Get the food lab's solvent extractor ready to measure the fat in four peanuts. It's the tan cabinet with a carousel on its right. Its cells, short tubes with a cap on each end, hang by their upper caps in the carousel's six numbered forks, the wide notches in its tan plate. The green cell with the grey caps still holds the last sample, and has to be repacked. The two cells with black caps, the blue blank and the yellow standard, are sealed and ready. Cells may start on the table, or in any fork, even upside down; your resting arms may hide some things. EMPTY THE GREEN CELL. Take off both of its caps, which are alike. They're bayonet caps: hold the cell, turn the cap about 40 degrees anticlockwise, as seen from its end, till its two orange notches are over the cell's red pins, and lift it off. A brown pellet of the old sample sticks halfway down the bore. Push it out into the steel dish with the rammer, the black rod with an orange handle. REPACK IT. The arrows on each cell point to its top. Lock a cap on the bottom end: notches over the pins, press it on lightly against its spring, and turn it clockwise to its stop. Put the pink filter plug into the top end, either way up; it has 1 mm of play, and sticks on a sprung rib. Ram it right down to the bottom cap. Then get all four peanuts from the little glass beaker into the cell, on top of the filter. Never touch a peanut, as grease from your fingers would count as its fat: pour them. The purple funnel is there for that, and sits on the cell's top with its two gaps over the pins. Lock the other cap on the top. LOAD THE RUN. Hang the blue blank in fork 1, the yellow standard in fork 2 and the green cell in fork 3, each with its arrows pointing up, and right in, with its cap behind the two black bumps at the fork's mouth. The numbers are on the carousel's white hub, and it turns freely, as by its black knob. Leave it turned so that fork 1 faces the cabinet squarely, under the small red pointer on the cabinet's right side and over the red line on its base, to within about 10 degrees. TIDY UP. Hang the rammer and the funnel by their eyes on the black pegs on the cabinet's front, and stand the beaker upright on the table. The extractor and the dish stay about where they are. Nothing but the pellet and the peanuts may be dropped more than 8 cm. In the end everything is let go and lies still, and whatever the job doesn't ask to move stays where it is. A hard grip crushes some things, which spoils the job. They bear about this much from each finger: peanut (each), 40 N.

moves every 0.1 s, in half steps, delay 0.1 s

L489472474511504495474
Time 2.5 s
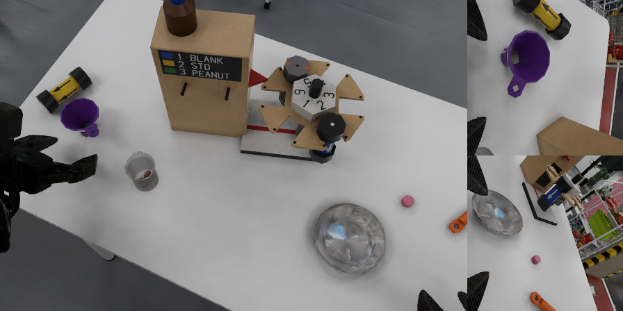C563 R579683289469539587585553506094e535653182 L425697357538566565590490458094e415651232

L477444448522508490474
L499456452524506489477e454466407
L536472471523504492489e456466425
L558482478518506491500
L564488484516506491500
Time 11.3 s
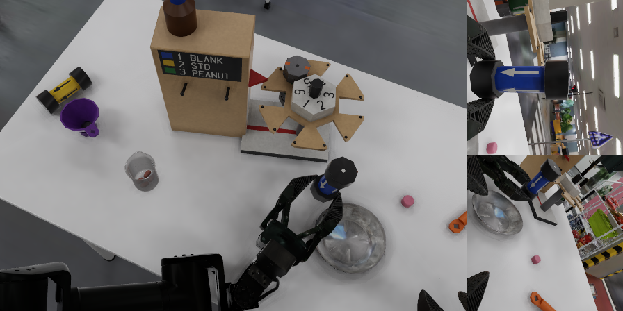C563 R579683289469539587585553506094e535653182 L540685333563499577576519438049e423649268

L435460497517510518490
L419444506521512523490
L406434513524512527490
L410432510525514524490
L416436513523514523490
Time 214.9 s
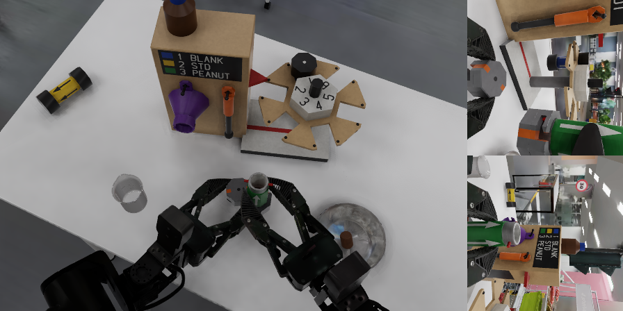C563 R505662320447503585585498553032e569643186 L504693332562528573576500436046e396645235

R500554500501524502490 L462500452500508500490
R495556495499520502490 L461504450499508502490
R493530496499510502490 L463500450501510502490
R495508497e483506492 L460492447500512500490
R498500499 L455498444499510502490e454458469
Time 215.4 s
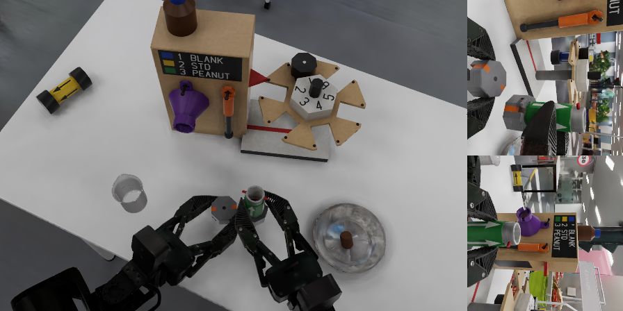C563 R505670321459502591591499541032e562647184 L496692320568528568571500429046e386638231

L464472452501512502490e454454475
L468452459500514500490
R496502499 L473446468500514500490
R498502499 L484442480500512500490
R498500499 L493432491500512500490
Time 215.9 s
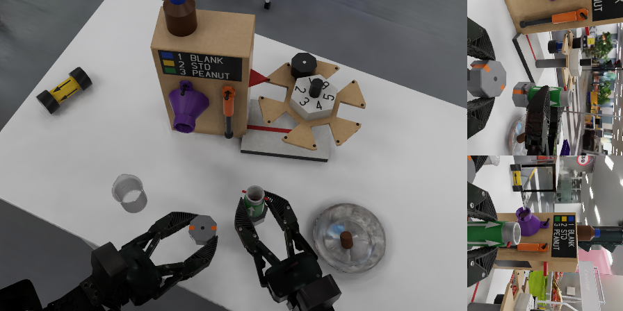C563 R505670321459502591591499541032e561647183 L489682310575529560562500422046e374627230

L498426499502512499490
L498426499502510501490
L499426498501510502490e473462507
L500424500502510499490e477466506
L510426508502512499490
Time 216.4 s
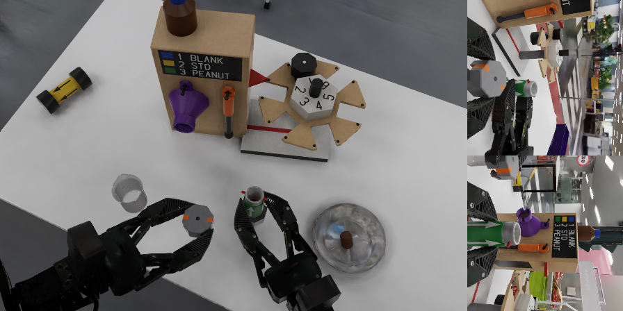C563 R505670321459502591591499541032e561647183 L489663310580529552555500416046e367618235

L524432510502516499490
L526432512504516499490
L543464519502514499490
L556490524502512499490
L556500522502510499490e535550551
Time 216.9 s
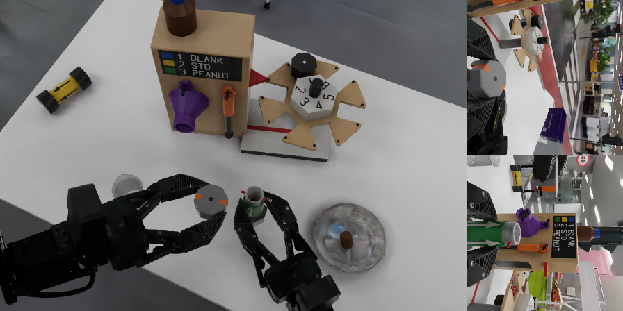C563 R505670321459502591591499541032e561647183 L498653313586529542544500410046e366618244

L541500514502508499490e527538530
L533502514501506498490
L528508513
L526508512500504500490
L523504508
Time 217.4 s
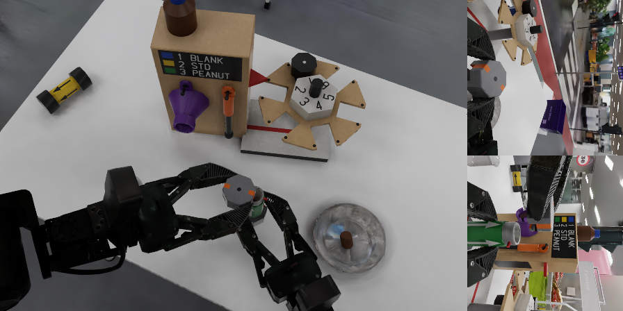C563 R505670321459502591591499541032e561647183 L506655316588529538539500408046e372626252

L517504508500504500490
L514504505
L512504505
L513502503
L512504505499502498490
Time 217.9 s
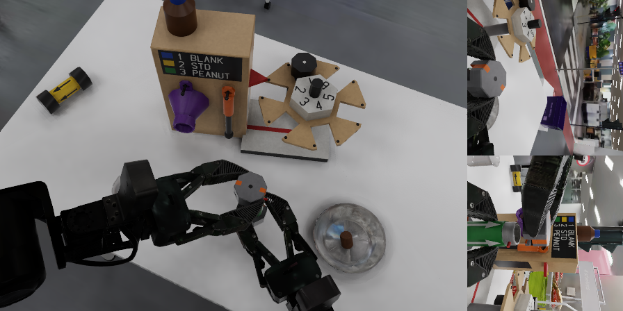C563 R505670321459502591591499541032e561647183 L510656317589529536537500407046e375629255

L510502506
L505502505
hold
hold
hold
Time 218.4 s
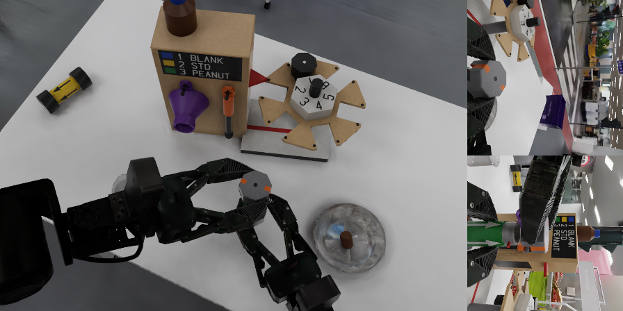C563 R505670321459502591591499541032e561647183 L511656318589528535537500407046e377630256

hold
L502504499502502501490
L502508499503502503490
L502514499
L500518500
L500512500
L500506500
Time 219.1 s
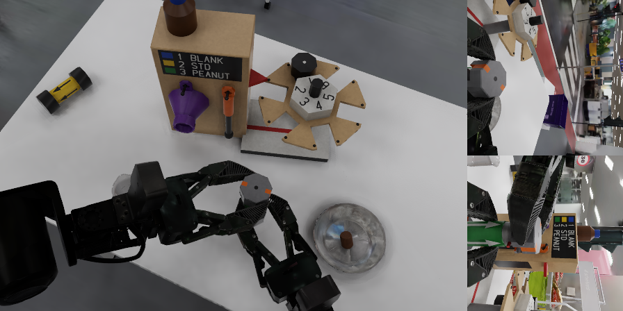C563 R505670321459502591591499541032e561647183 L511659318589529535536502407046e377631256

L498502499
L498502499
L498504499
L498508501
L500510500
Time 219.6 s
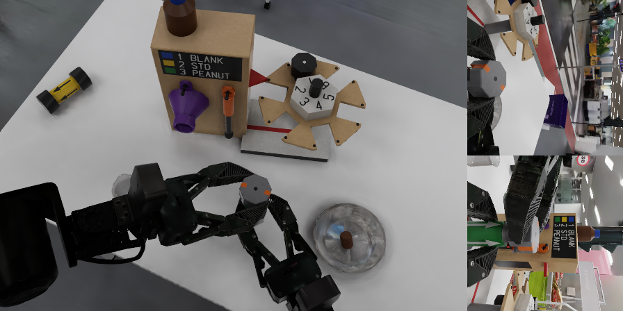C563 R505670321459502591591499541032e561647183 L511660318589529535536502407046e377631256

L502514499
L502512499
L500510500
L500506500
L500506500
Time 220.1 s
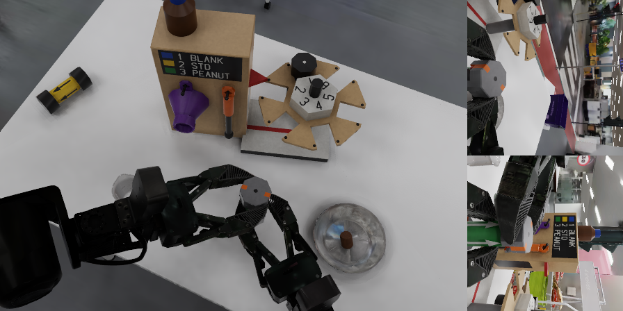C563 R505670321459502591591499541032e561647183 L511662318589529535536502407046e378631256

hold
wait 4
R498498499500486500490 L499502498498514501490
R495498497500472500490 L501502496498528501490
R496492499504464499490 L500498500502534499490
R496494499504462499490 L500498500502536499490
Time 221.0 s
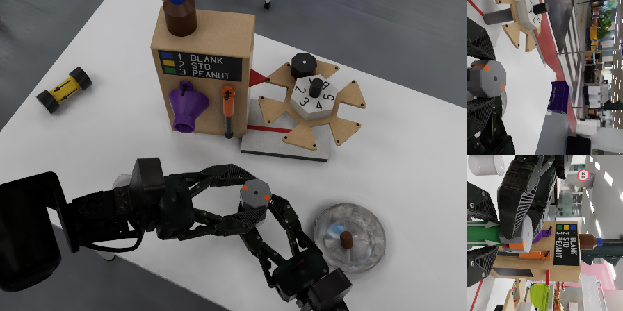C563 R504671320444502583583499556032e565646187 L512663317594529519519501402046e378630261

R498496501502466499490 L500498500501534502490
R498498501500468500490 L501498502501532502490
R501498502500482500490 L499498504500516500490
R501498504 L500498506
hold
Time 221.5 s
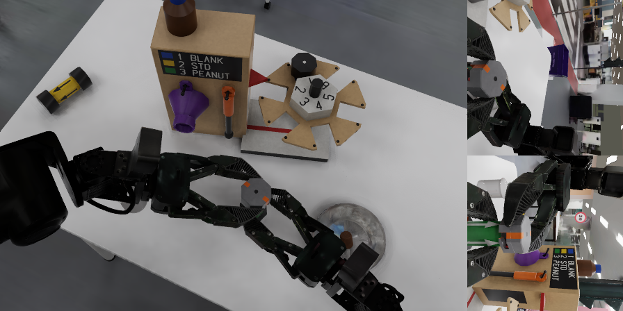C563 R504670319428502569569499572032e569644194 L512662316596529499499501400046e380629269

hold
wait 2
L499500502502500499519
L499500502502500499519
L499502502500500500516
R505502503 L500498500500500500507
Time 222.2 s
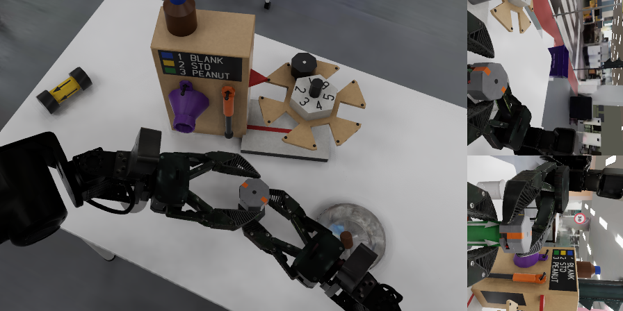C563 R503670319428502569569499572032e569644195 L512663317596529499499501400062e379628269

R505502503 L502498499
R505502503
R503502503
R502502501
hold
